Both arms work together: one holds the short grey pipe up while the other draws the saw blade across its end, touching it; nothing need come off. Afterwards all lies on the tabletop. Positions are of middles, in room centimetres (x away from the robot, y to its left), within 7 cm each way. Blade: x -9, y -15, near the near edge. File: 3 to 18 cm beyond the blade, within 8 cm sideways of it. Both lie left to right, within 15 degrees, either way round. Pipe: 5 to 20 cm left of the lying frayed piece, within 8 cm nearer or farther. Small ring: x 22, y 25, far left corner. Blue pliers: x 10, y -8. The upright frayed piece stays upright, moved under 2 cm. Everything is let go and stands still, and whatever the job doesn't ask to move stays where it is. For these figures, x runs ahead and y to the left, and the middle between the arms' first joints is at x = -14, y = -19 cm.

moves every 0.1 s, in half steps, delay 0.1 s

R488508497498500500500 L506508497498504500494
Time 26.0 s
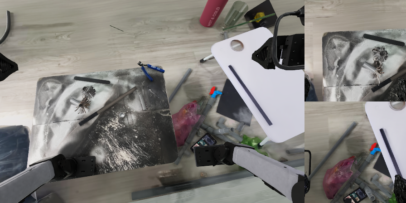C574 R582577310496587549600501507094 L404579298495589546600501508094

R477518495496498498500 L509518495496508502494
R442542489490496499490 L525542489490520503485
R417556481488498497490 L540560483487530508488
R395568476487500495487 L559582475483546512482
R388572475489504493493 L569596468484558514488
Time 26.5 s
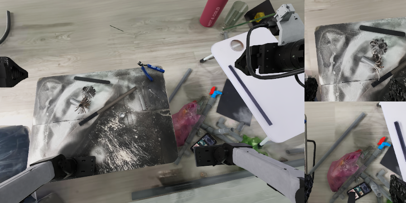C574 R570586308492591540599502514084 L408588296500592539600501499075

R389576477489508493489 L574608465482566516483
R389578481489510495493 L577616467480570516488
R390582487487512495489 L579618469480572518482
R386590489485512494493 L577620471480572516488
R382592488483510494489 L571618474480568516484
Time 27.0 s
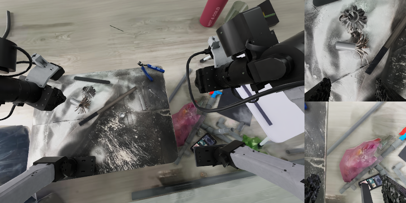C574 R544603301493596527598501522067 L425613288506598519590503457047

R380592486483510494492 L570620476478566517489
R379592484483508496489 L558608481480558514494
R377592482483506496493 L550594482481550512500
R373588481484504498489 L531562490489536507500
R363582480482504500492 L521542491493526507500
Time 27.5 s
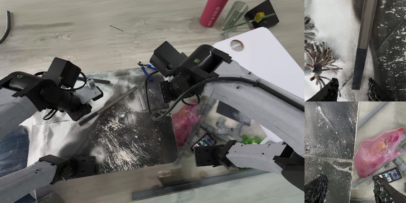C574 R520624296500599512597497524051 L438635283502600503566501425034

R365572482484504504491 L509522491495516505500
R373566481482502504495 L503512488495510505500
R407548481486502504500 L496508486495506505500
R434532484488504501500 L496508482493506505500
R464512486492504501500 L496508482491506505500
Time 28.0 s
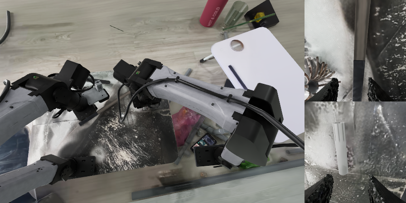C574 R496640293500600502597499526041 L441638285501600504561502421034

R481500490494504501500 L496508480490504503500
R491498491 L496506482492504503500
R495498491 L494504483492502503500
R495498493 L496500486494502503500
R495498493 L497500488
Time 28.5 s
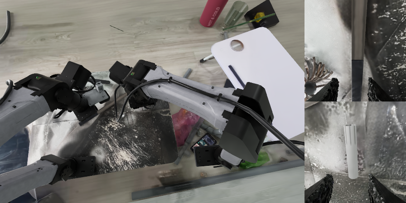C574 R494640293499600502597500524041 L441639284501600502559501420034

R499498492 L497500490
R505502489496500496500 L497500494
R509502489495500495500
R509502491495500495500
R509502493
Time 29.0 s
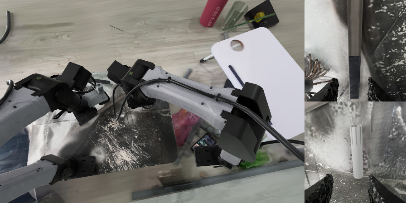C574 R493640292499600501597501524041 L440639282500600500559500419034

R506500497
hold
hold
hold
hold
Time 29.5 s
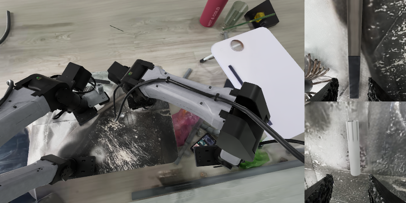C574 R493640292500600499597500524041 L440640282500600499559500419034

R500506502502496502500 L500506502
R502512502502494500500 L500512500
R502526502502492500500 L498524500
R504540500500490502500 L500534504
R504554500500488502500 L501542512
R502562502500488502500 L504546518508498497500
R497556506502490504500 L505542522508498497500
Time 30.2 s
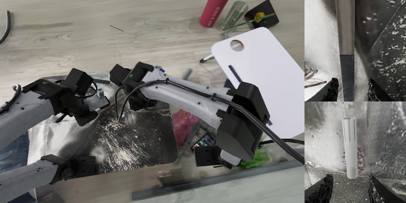C574 R495645291502600498596498527041 L439646278498600496559498419034

R495550507505492505500 L507536525510500497500
R495540507505494505500 L507526527510500497500
R495536507505496505500 L507522525510500497500
R493530507502496504500 L505516524510498497500
R496526504 L504512520508498497500
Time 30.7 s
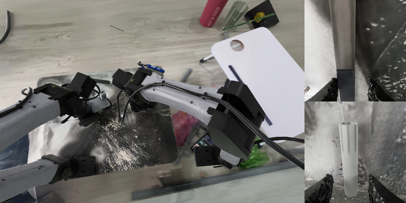C574 R495650291501600499596499528041 L439651279498600497559498419034

R498522504 L504512518506498497500
R496516504502496504500 L504512518506498497500
R496516504502496504500 L504512518506498497500
R498516504502496504500 L504512518506500497500
R496516504502496504500 L504512518506500497500
R496516504502496504500 L504512518506500497500
R498516504502496504500 L504512516506500497500
R498516504502496504500 L504512518506500497500
R496516504502496504500 L504512518506500497500
R500516502 L504512518506500497500
R500516502 L506512517506500497500
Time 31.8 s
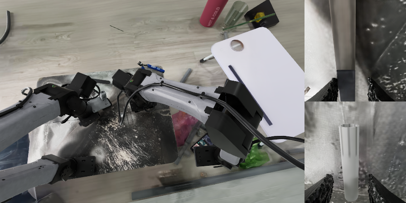C574 R495651291502600499596499529041 L439651279498600497559498419034

R500516502 L506512515506500497500
R500516502 L506512517506498497500
R500508502502498502488 L504508518506498497492
R500500502502498502488 L504504518506498497492
R504500502502498500465 L504504516506498497470
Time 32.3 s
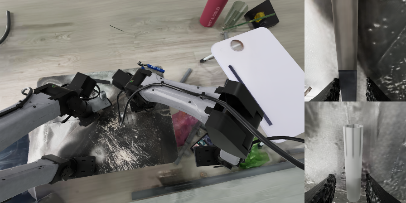C574 R494651291500600498596501530030 L439651280498600498559500419026

R504500504502498500471 L506504513505498495474
R506500503502500500487 L506504513505498495486
R504500504502500500487 L506504513504498496486
R504500504502500500487 L506504513504500496486
R504488504 L506504513
R504476504 L508504513
R504448504504494502490 L507494509505498495490
R504420504509490505490 L509484507507496493490
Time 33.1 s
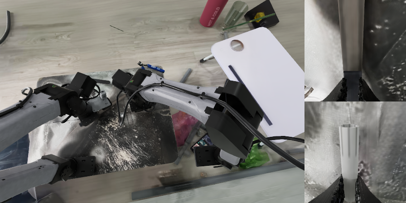C574 R494651291500600499595501530014 L439651280498600498558500419015

R504404502518476514490 L514456500511492487490
R502390504529466525490 L518428496516488482490
R515406492536456530490 L521400489519482476490
R520434484538452530490 L520388480515476474490
R526458483538452530490 L533390474503470471490
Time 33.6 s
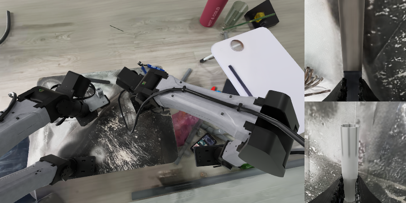C574 R497640288490599506589506545014 L441643281505600508561503421015

R525464489540454532490 L545390475492468469490
R531456523545452539490 L577394469471464459490
R534446552550448545490 L600398460454464453490
R539440594552440550490 L625402451439464445490
R544436616555434554490 L634408444429462442490
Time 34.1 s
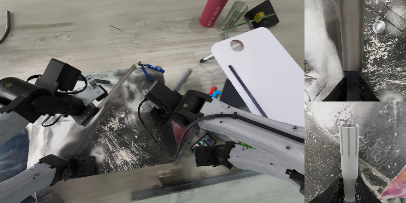C574 R513638287470594519570508571014 L454624280527596501574480435015

R513440613554434552490 L630410438427464444490
R479440599554436550490 L626406441429464446490
R423442582548448547490 L601418452442472454490
R392450571539462542490 L576430461454478465490
R388452561528476535490 L547446472469484475490
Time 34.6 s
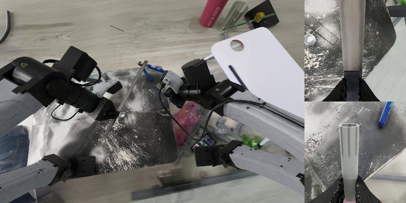C574 R516635303446581525548506587014 L473615273552583479572444460015

R392434559526486533490 L530456480480490484490
R408410553526490531490 L520462486487494489490
R429404547523494527490 L517466488491498491490
R450418534516498520490 L515466488493500491490
R461432527512498517490 L515468488495500493490
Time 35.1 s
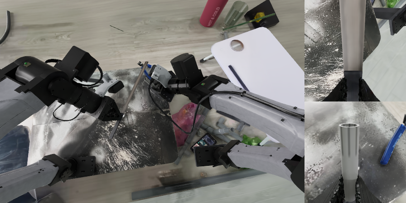C574 R504632310437573527541502591014 L476612272558577475571436469015

R466444520508498515490 L511474489495500495490
R474454515508500513490 L505484491
R475458513506500513490 L499490494
R477460513505500511490 L500494498
R477460513505500511490
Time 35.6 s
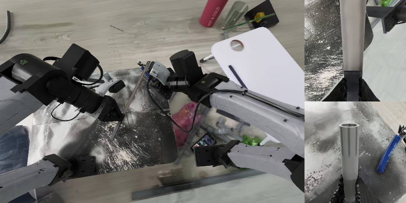C574 R503629311436572528541501591014 L478609270560575472569434471015

R479464511505498511490
R485474508505498509490
R490484503503498506490
R493486505
R495488505
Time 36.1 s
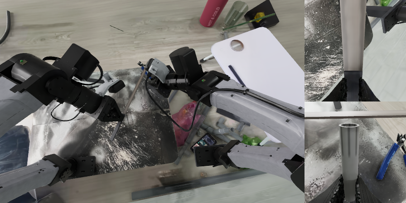C574 R500626312433569528540502591014 L478609270560575472569434471015

R496492504
R500496502
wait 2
L504514500
L508526497
L508536497
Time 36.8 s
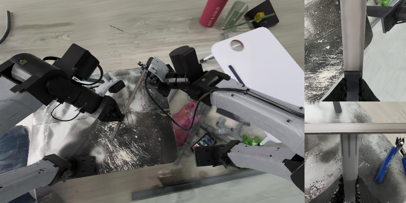C574 R500625312432568528540502592014 L478609270560575472569434471015

L502544498
L499540508
L498534516
L504530534
L507534545
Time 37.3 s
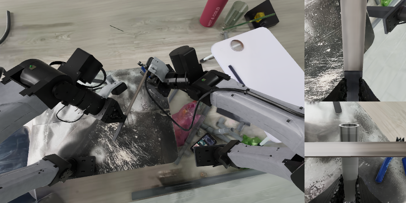C574 R500625312432568528540502592014 L479612270561575473569434470015

L517532560496500502490
L523522574
L521516574
L518516568
L512516553
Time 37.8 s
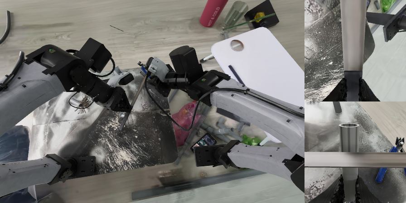C574 R500625312432568528540502592014 L484614280560575472569434471015

L507516541
L496516519
L488516503500500500490
L480516484
L472516467
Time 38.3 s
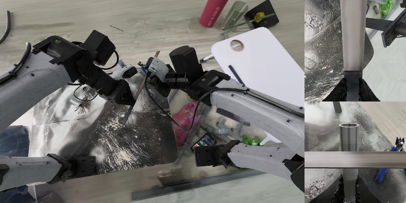C574 R500625312432568528540502592014 L486614284561575473568434469015

L466514452
L463508446
L468508447
L470514451
L475518463
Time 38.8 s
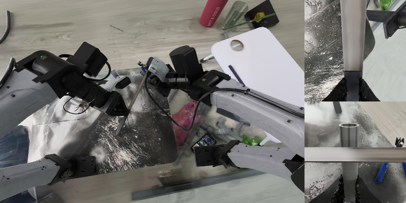C574 R500625312432568528540502592014 L481613274561575472568434469015

L481520474
L491520493
L498520504496498502490
L507520523
L513522539
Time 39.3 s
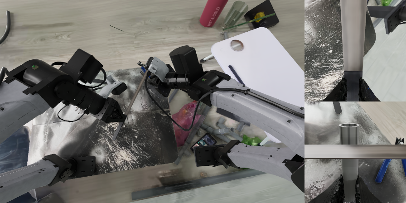C574 R500625312432568528540502592014 L479613271561575472568434469015

L521522560
L524520568
L524518568
L520516564
L512516553
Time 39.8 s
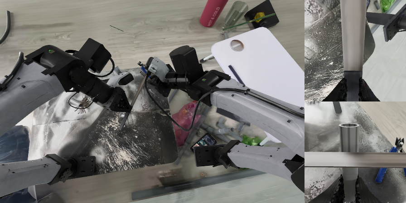C574 R500625312432568528540502592014 L484614280560575472568433470015

L507516541
L496516519
L488516503
L480516484498498502490
L472516467
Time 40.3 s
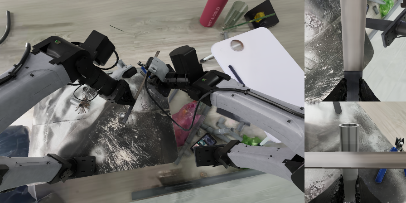C574 R500625312432568528540502592014 L486614284561575473568433469015

L466514454
L468510453
L473510463
L476516469
L481518474
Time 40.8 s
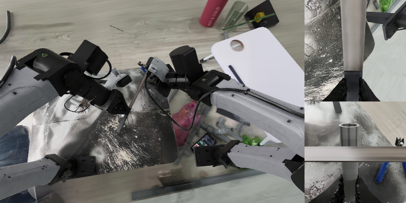C574 R500625312432568528540502592014 L482613276561575473568433469015

L483518478
L486518482
L486516484
L486518482
L484520482
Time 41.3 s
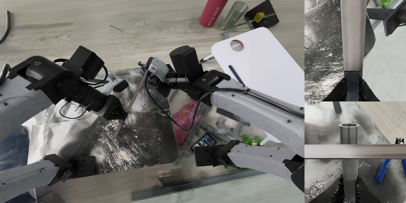C574 R500625312432568528540502592014 L480613272561575473568433469015

L486520486
L489518493
L492518497
L492518499
L494518499
L494518499
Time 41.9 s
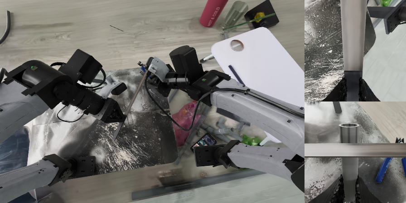C574 R500625312432568528540502592014 L479614270561575473568433469015

L496514498
L496510498
L496508498
L496506498
L496504498
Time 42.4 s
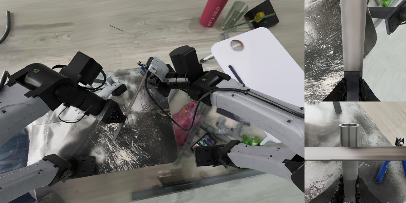C574 R500625312432568528540502592014 L479615270561574473567433468015

L496504498
L496504498
L496504498
L496504498
L496504498
L496504498
L496504498
L496504498
R498502500 L497498490
R498504500 L496494480
R498506500 L491488459
R498510502 L487482437
R496512502 L477478420
R494516503 L471480411
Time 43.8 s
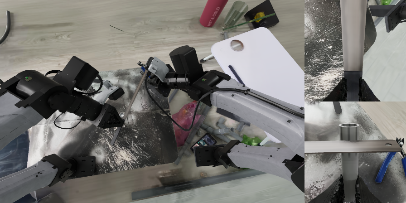C574 R500625312432568528540502592014 L477614265562575474568433470015

R494518503 L475482424
R494522503 L481488440
R496524500 L494490466
R496526498 L502492484502506498490
R498528498 L507490493505508495490
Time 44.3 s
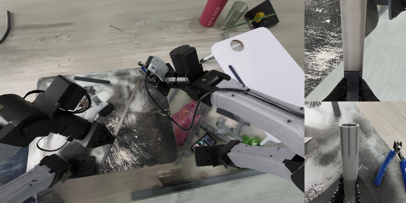C574 R499624313431566530540500592014 L471612254560576474571435475015

R498530498 L509490495505508493490
R498530496 L510490497507510493490
R500530496 L510490497507510493490
R500528496 L510490499507508493490
R501522494 L508490501507508493490
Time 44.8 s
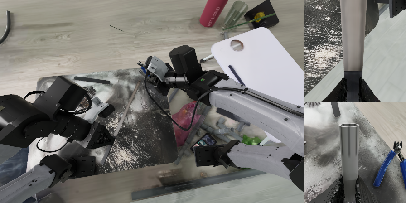C574 R499625313432567529540501592014 L471612253559576473571435474015

R500512496 L504502502510508499490
R500504498 L502516504513510507490
L496552502523516523490
L489586507533522538490
L483606510542532547490
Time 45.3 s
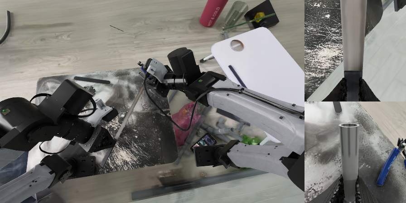C574 R499627313432568528539501592014 L471616250553580472572440464015

L480608518548536549490
R500502498494506503490 L484588522549548539490
R499500494489508505490 L486568520548560531490
R496500482475516511490 L490548517545568521490
R493496473461522515490 L491542511543576519490
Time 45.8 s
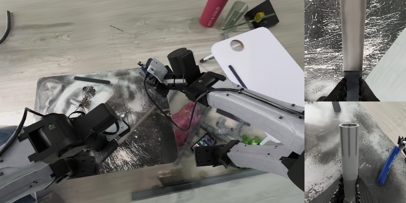C574 R499627312432568528542504591014 L469631247524595480564469430015

R487494459444532523490 L491540507541578519490
R484490450433538528490 L491540505541580519490
R485490441423540531490 L491550509535572520490
R485484437419542534490 L491558511531562521490
R483474438418544536490 L492570517523540522490
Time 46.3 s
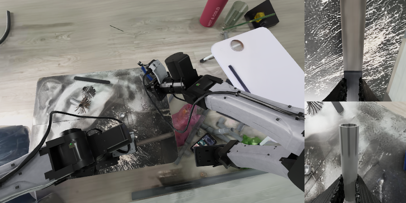C574 R497630307430568521558537572014 L468637244508599492522490403015

R481468438420544538490 L496576519518526518490
R477462442422544539490 L499566522514512513490
R475460444422544541490 L502554520511504507490
R476458452428542539490 L506536519510502503490
R477456456436538538490 L506526517508500501490
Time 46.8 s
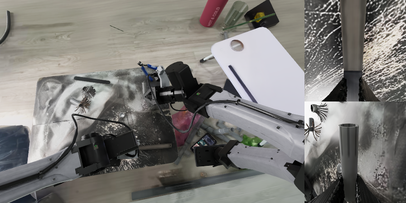C574 R495631296424564511565572525014 L467648244499600496508496400015

R478454470453528532490 L502520514508500503490
R483456478467520526490 L497516512506498503490
R487456489480510520490 L495514511507498505490
R489460491490504515490 L493514509507498505490
R491464493497500512490 L493514509505498505490
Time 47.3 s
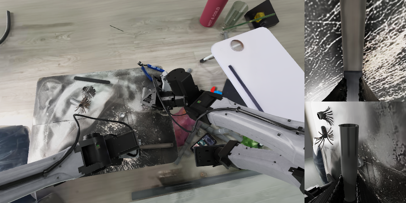C574 R493630291419558509558581493014 L468649245500600498507498400015

R493466493501498512490 L493512509505498505490
R495468493503496510490 L497506506
R495470493503496510490 L498502504
R495474495503496508490
R497484494503496506490
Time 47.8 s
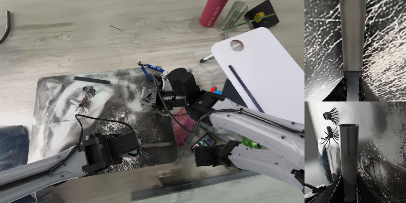C574 R492627291417555510554583492014 L467650246498600500507500400015

R500494496
hold
hold
hold
hold
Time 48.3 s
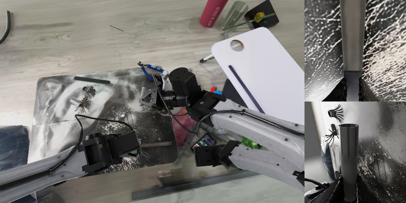C574 R492625290416553509553585493014 L467650246498600500508500400015

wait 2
L500500500500500500518
L500500500500500500518
L500500500500500500515
hold
L500488500
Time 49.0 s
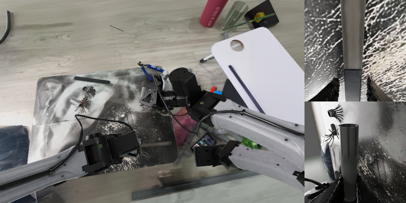C574 R492625290416553509553585493014 L467650246498600500508500400032

L500476500
L500450498496496496500
L502422500493492493500
L509406505486476482500
L511408505477462473500
L508422519464446468500
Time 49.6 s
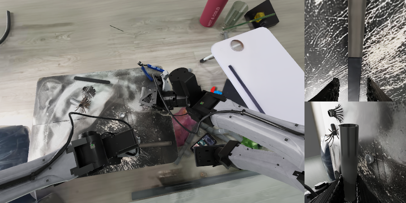C574 R492625290416553509553585494014 L468642247502600499513498401032

L516428530455440463500
L533424559452436455500
L547420575454438451500
L557422588454438449506
L559424592454440447506
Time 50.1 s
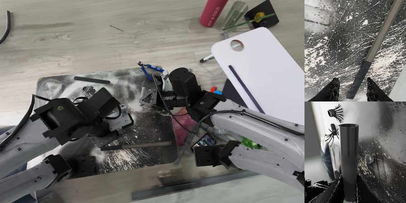C574 R492625290416553509553585494014 L470632261527595484551472418033

L560430596453438445505
L562432603453438443500
L565444611455436443500
L569450625459434440500
L565452627465436442500
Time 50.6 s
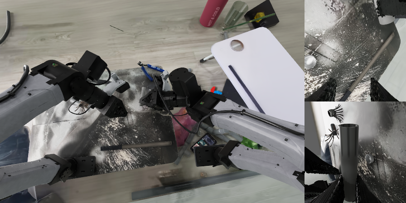C574 R492625290416553509553585494014 L477626280557579477567439458038

L563450629469438443500
L553448609478452452500
L542448588487464459500
L532450563496478468500
L521454546501488476500
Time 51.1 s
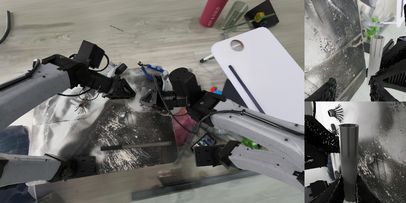C574 R492625290416553509553585494014 L485625296578562487561421494038

L514464533504494481500
L509468525504498483500
L509470523506500485500
L507470523506500485500
L507474521507500487500
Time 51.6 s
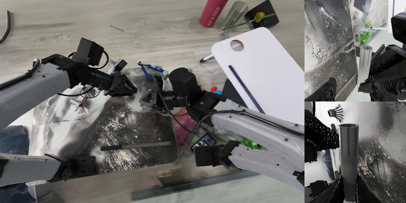C574 R492625290416553509553585494014 L486622299581558489558418498038

L506480515505500491500
L503490506504502496500
hold
hold
hold
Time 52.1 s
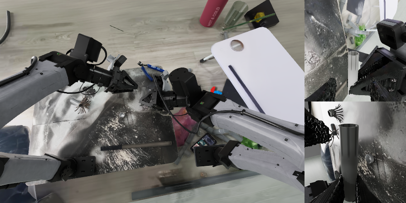C574 R492625290416553509553585494014 L487619301584554491554416496038

hold
L504504498
L508508497
L520516496
L532522494
L538530494
L545538487
L537542486495498505500
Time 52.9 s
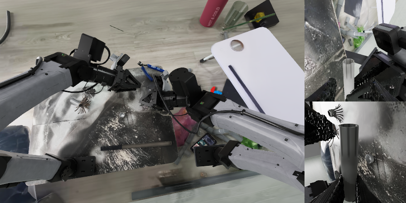C574 R492625290416553509553585494014 L491620302585552491552415493038

L529542487495496507500
L517536490497494506500
L511532491497494506500
L507530491497496508500
L505528489497496508500
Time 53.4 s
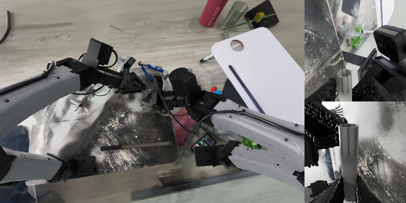C574 R492625290416553509553585494014 L495622302586551491550414494038

L503528490497498508500
L503526488497498508500
L501526488497498508500
L501526488497498508500
L501522490497498508500
